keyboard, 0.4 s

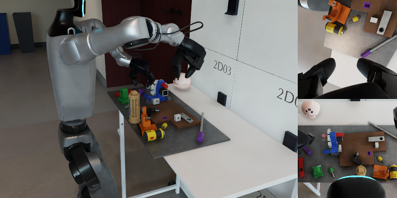R 115 293 859, -19 97 -15, 77 24 59, 34, tips -16 63 128, -16 106 125, -50 44 59. L -30 465 1229, 2 100 4, 94 -1 -34, 46, tips 12 56 125, 14 112 132, 46 41 54. Camera 514, 0 40 92, 100 -1 0

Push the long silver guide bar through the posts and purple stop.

R> z6 L> f5 x3
